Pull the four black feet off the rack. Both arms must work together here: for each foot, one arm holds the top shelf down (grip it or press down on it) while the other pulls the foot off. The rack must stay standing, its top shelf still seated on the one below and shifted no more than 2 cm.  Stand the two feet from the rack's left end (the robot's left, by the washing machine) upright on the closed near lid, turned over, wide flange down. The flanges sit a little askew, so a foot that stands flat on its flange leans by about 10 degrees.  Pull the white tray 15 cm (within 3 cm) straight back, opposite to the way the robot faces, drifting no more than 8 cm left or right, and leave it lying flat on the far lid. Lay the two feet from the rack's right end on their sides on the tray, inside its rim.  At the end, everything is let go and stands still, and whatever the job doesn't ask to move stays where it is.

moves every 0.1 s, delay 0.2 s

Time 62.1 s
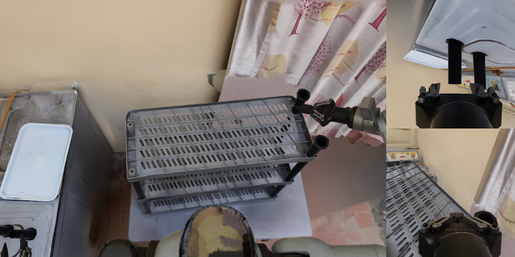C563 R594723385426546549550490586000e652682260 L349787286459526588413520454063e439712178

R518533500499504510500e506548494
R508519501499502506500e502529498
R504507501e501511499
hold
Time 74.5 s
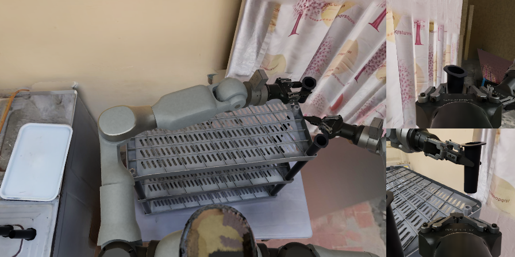C563 R605739385423534554558500582000e657712256 L606715399593525526528493404032e450693348

Re500486499
Re500486499
Re500486499
Re500486499
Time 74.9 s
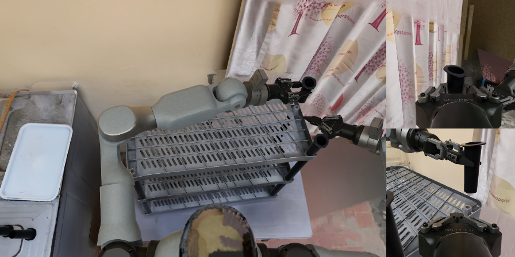C563 R605739385423534554558500582000e657712256 L606715399593524526528493404032e450693348

Re500486499
Re500486499
Re500486499
Re500486499
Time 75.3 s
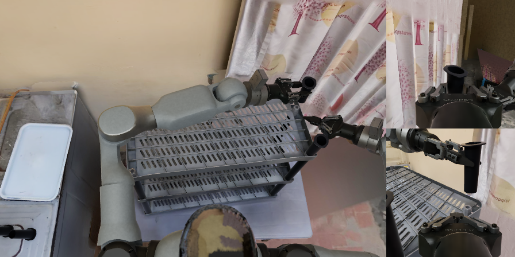C563 R605739385423534554558500582000e657712256 L606715399593524526528493404032e450693348

Re500486499
Re500486499
Re500486499
Re500486499
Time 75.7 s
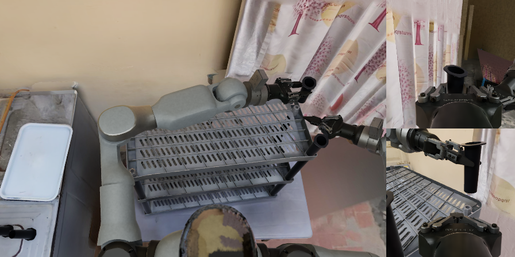C563 R605739385423534554558500582000e657712256 L606715399593524526528493404032e450693348

Re500486499
Re500486499
Re500486499
Re500486499
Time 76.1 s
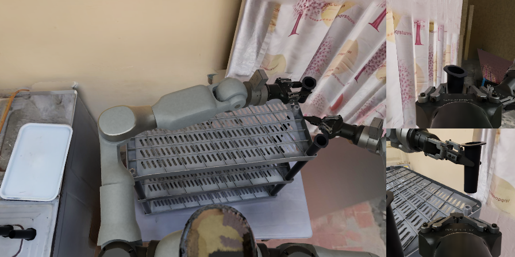C563 R605739385423534554558500582000e657712256 L606715399593524526528493404032e450693348

L497500502501500500490e498499500
L488500507506501502490e492494498
L476501514512504505490e485487495
L463503519517506508490e478480492
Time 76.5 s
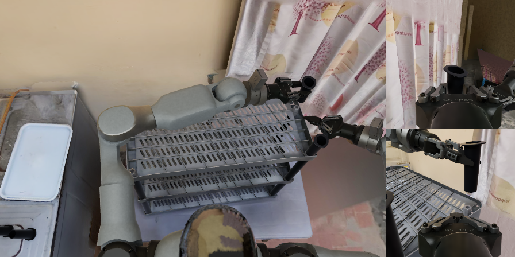C563 R605739385423534554558500582000e657712256 L605715399593524526528495404032e448692347

L448507525521507512490e472476488
L433515526522508516490e468473484
L418523527521509521490e465472480
L401531527519509526490e464473477
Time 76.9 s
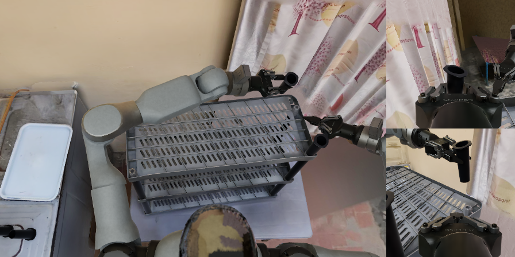C563 R605739385423534554558500582000e657712256 L587716406592532523516524404032e439684343

L386535527516508529490e463474474
L374537524512507531490e464477472
L367537518508505531490e466481471
L366532511505502530490e468484471
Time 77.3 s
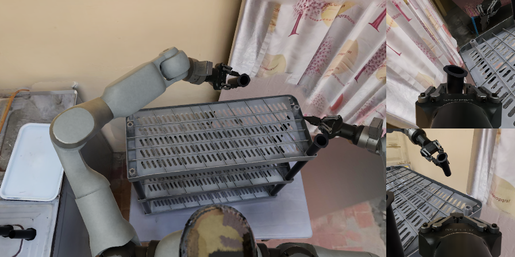C563 R605739385423534554558500582000e657712256 L544730415577560522487548413032e424673333

L373527504501500528490e472488473
L392519497499499523490e478492478
L418513496499499517490e484495483
L451507496499499510490e491497490
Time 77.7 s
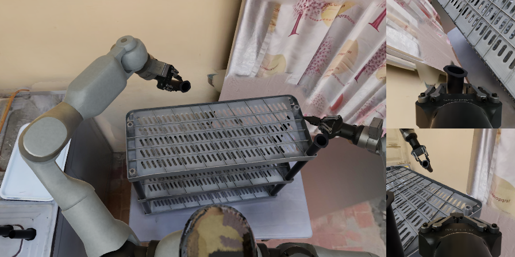C563 R605739385423534554558500582000e657712256 L491742417546586523465542416032e413667322

L482503497499500504490e498499497
L497501499
hold
hold
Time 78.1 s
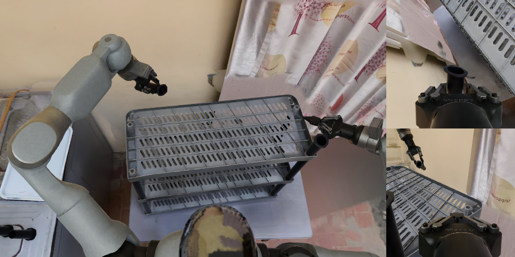C563 R605739385423534554558500582000e657712256 L473744416535591522461536415032e409666318

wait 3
L472514507499495502490e494506499
L399549517497483508490e479520495
L307593510492470516490e461538488
L359568500493478512490e473528491
L340575467490476515490e471531486
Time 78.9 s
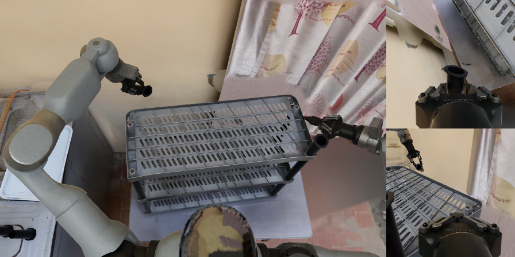C563 R605739385423534554558500582000e657712256 L446758419523594524470530409032e404671316

L396545476494486511490e482519490
L336576431487476516490e472531480
L402541456493487511490e485517488
L379551424488483513490e479523481
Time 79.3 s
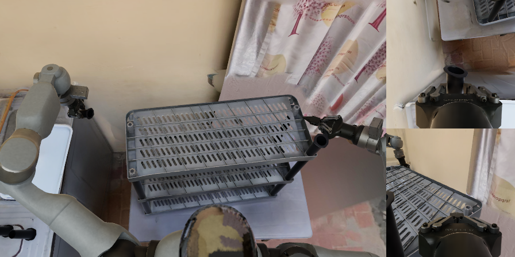C563 R605739385423534554558500582000e657712256 L387785407498599514494514401032e393683311

L409533438491489512490e486517487
L438524452493491507490e489512489
L489503493
L503497506
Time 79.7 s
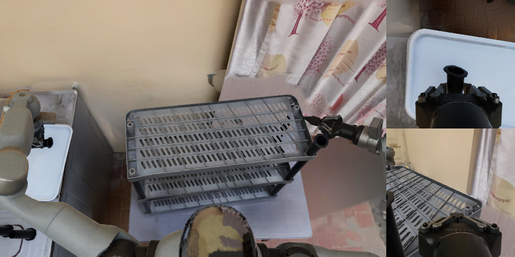C563 R605739385423534554558500582000e657712256 L346803380480598498512500401032e386690305

hold
hold
hold
R500498495 L500504499
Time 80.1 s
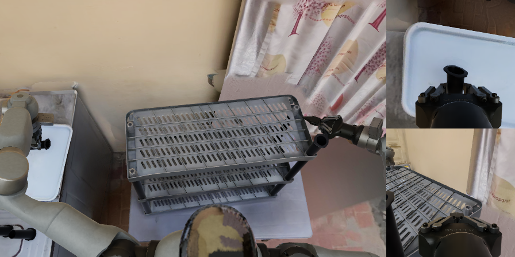C563 R605739385423534554558500582000e657712255 L345803380480598497513500401032e386691305

R501496491 L500507499
R502495488501501500500 L499508500501500501490
R501494488 L498507501
R501496488 L500509499
R501496488500501500500 L500511499
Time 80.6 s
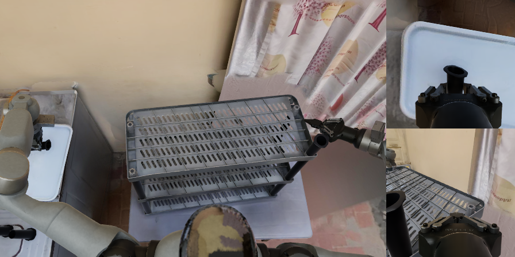C563 R606738381423534554558501581000e657712251 L344805380479598498513500401032e386692305

R502498489500502500500 L500509500
R501498491 L500506501
R500499493 L500504501500500500528
R500499495501501499500 L500504501500500500528
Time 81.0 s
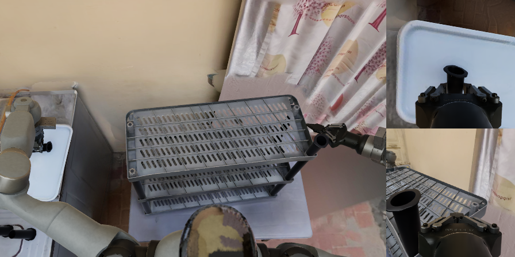C563 R606737377424534556559501580000e656714246 L344808380479598498513500401032e386693306

R501499495 L500503500500500500524
R501499495 L500499502501500500508
R501499495500501500500 L501499502
R501500495
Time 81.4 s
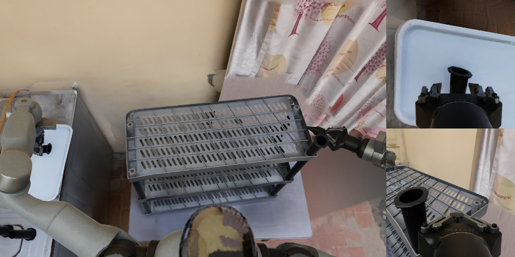C563 R606738374425534557560500580000e656715243 L344809379479598497513500401058e387693307

R501500495501502500500 L499496501500500500505
R501500495 L499491501500500500505
R500500496 L499492501
R500500497 L499493500
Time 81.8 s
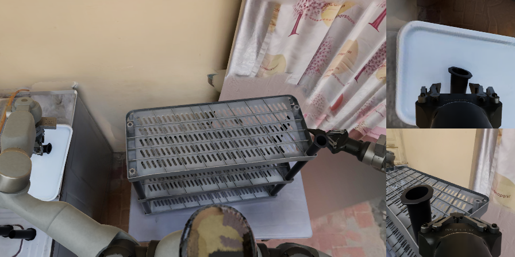C563 R607738372426534558562500579000e655715240 L344808380479598497513500401061e387693306

R500501497 L500494498
R501501497500501500500 L500493499
R500501497 L500494499
R501501497 L499494499
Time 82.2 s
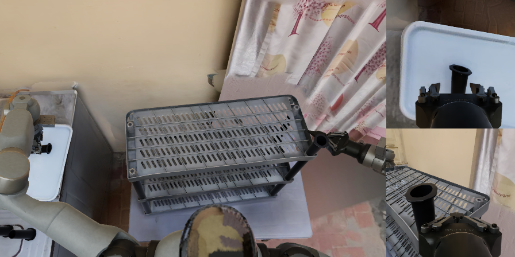C563 R607738371426534558562500578000e654716238 L344805380479598498513500401063e386692305

R501501498500501500500 L499495499
R501501498 L499496499
L499496499
L499495499
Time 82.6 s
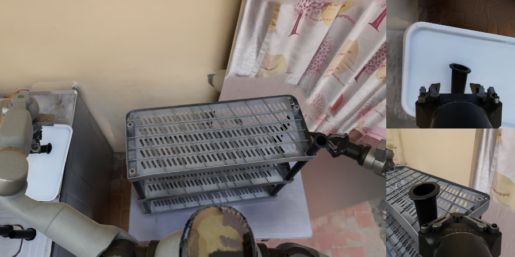C563 R607739369427534559563501578000e654716236 L344803380479598498513500401063e386691305

L500495499
L500495499
L500497499
L499497499
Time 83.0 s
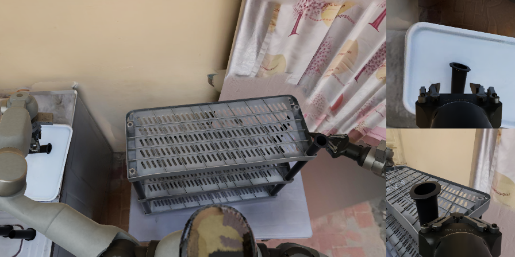C563 R607739369427534559563501578000e654716236 L344801380479598498513500401063e386690304

L499496499
L499495499
L499495499
L500496499
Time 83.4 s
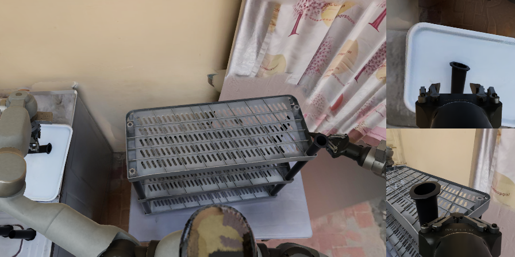C563 R607739369427534559563501577000e654716236 L344799380479598498513500401063e386690304

L500498499
hold
L499501498
hold
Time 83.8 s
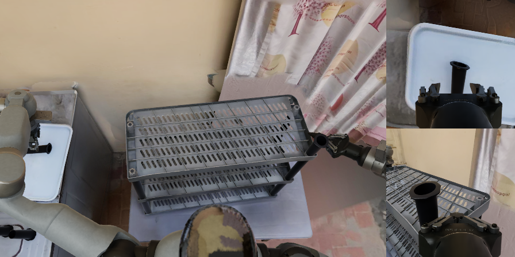C563 R607739369427534559563500577000e654716236 L344798380479598498513500401063e386689303

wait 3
L516495514503502498500e502496501
L562478550511507492500e507486505
L625449590521515484500e515471509
L594458565515512489500e512478507
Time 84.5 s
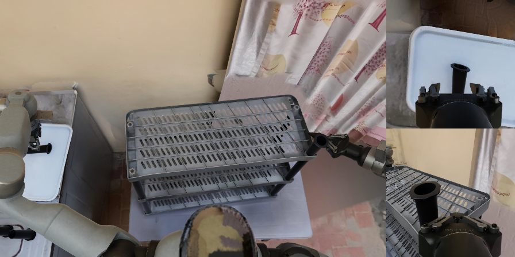C563 R607739369427534559563500577000e654716236 L349797384482598501511503401063e386688303

L619441558517514487500e515472505
L676410559522519479500e522459502
L639423543517517486500e520467503
L634425513514517488500e519468498
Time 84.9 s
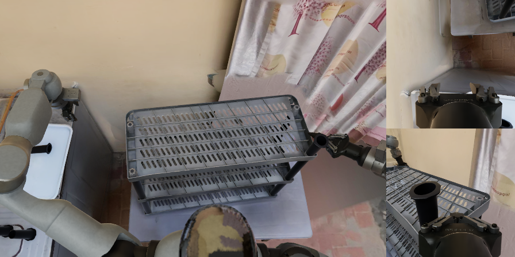C563 R607739369427534559563500577000e654716236 L398774414506595530497530405063e392677305

L662414491514518483500e524460492
L626428491511516489500e521467495
L595450473507513493500e516475492
L593455465506511492500e517474489
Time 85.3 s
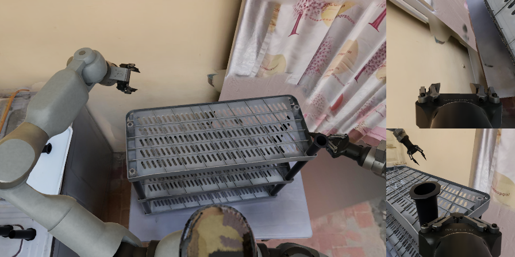C563 R607739369427534559563500577000e654716236 L460738422535582546483553417063e401661304

L584456466506512494500e517476490
L530487484502505498500e506491496
L505500497
hold
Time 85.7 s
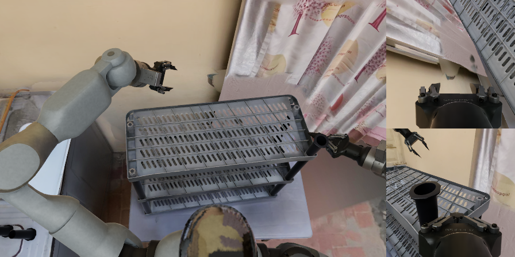C563 R607739369427534559563500577000e654716236 L491722412548575546477561424063e407653301

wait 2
L512501498499501498500e503500504
L542506492498503493500e509502514
L581512482496507487500e516507528
L613518465492509481500e523514540
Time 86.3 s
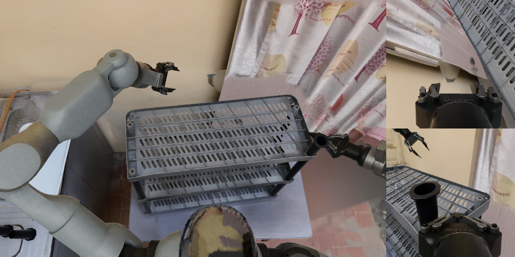C563 R607739369427534559563500577000e654716236 L496722411551573545479562424063e408653303

L631518448487509476500e528522548
L636516432483508474500e532530552
L629511422478505473500e535539552
L614505416474503474500e535546549
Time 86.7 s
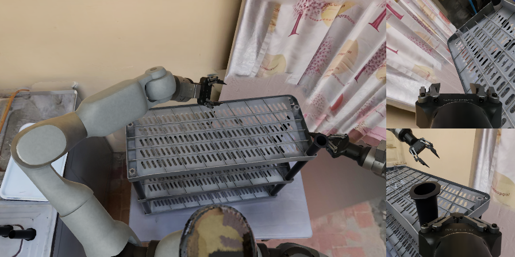C563 R607739369427534559563500577000e654716236 L543727397576558530490556418063e417660319

L595500418472500477500e533550543
L574495425472499481500e531551535
L554493436475499486500e526546526
L536493454480498491500e520537517
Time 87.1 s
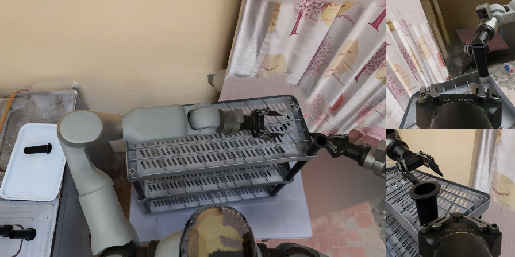C563 R607739369427534559563500577000e654716236 L588728367593534513505524403063e430677338

L520495472488499495500e512523510
L507497488496500498500e505510504
L502498497
hold
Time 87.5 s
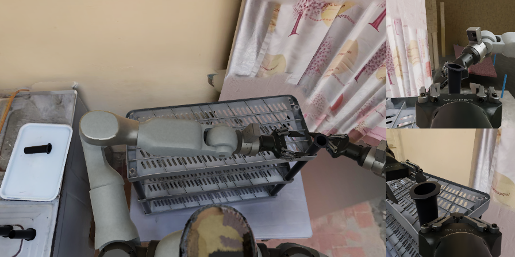C563 R607739369427534559563500577000e654716236 L601727351597525508509500400063e438690345

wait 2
R500502501 L506501501
R500504502 L512503502
R499506502 L514503504
R499507503 L514502505
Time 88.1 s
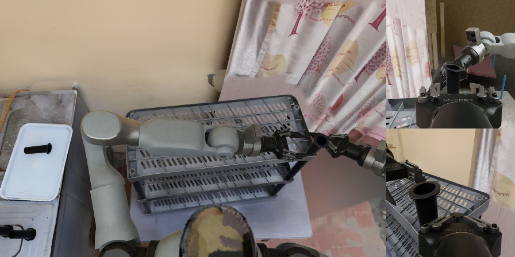C563 R607739369427534560563500577000e654716236 L603727350597525508508500400063e439691345

R500506502 L513501505
R500507501 L513502504
R500508501 L513502503
R500507501 L511502503e510509503
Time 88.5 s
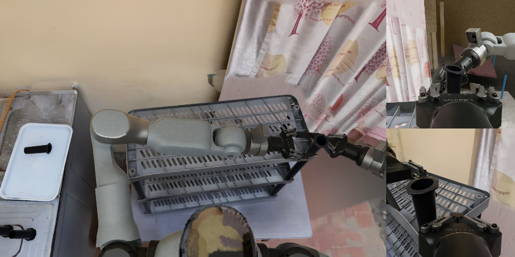C563 R607741370427534560563500577000e654716236 L608728351597525508508500400063e445692347

R500507500 L509501503e508510503
R500507500 L508501503
R500506500 L505500502500500499460
R500506500 L502500502500500500460
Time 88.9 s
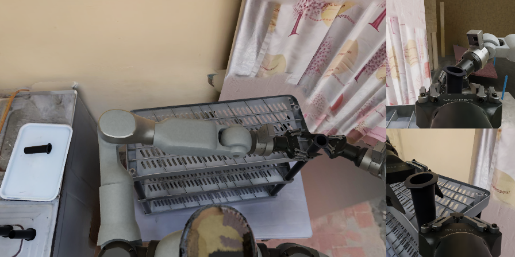C563 R607743370427533560563500577000e654716237 L612729352597525508508500400063e449695348

R500506500 L500500501499500500460
R500506499 L500499500500500500467
R500506499 L500499500500500500469
R500506499 L500499500500500500469
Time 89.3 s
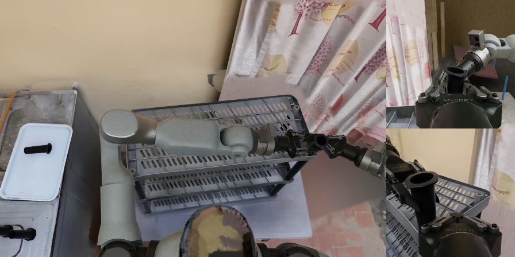C563 R607743371427533560563500577000e654716237 L613729352597525508509500400032e450695348

R500506499 L500499500500500500469
R500506499 L500493500
R500505499 L500487500
R500506500 L500488500
R501506500 L501483500
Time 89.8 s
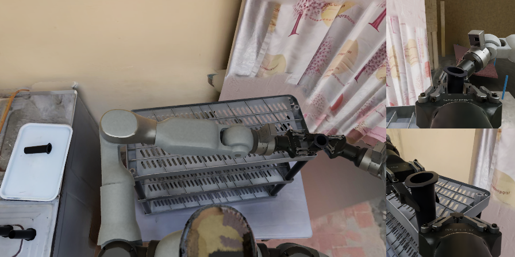C563 R607743371427533560563500578000e654716237 L613729352596526508509499400032e450695348

R501506500 L501478500
R501506499 L501479499500500497490e497501500
R502507499 L501475499501501496490e497502500
R502508499 L502472499501501496490
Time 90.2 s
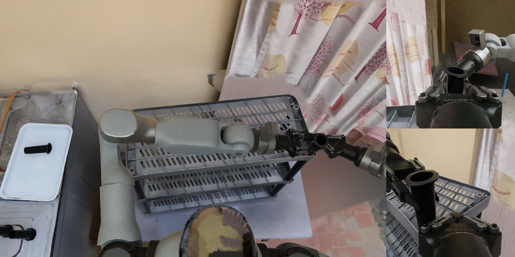C563 R607742371427532560563500578000e654716237 L613728353596528509509499400032e449693348

R502508499 L502470499501501496490
R502506500 L500484501
R501505500 L499492502
R501505499 L499490502
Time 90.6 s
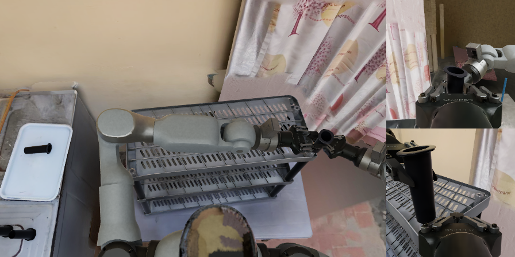C563 R607743371427533560563500578000e654716237 L613720352597524508508500400032e449692347

R501505499 L499493502
R501499499 L499492502
R501493499 L499490502
R501488500 L499487502
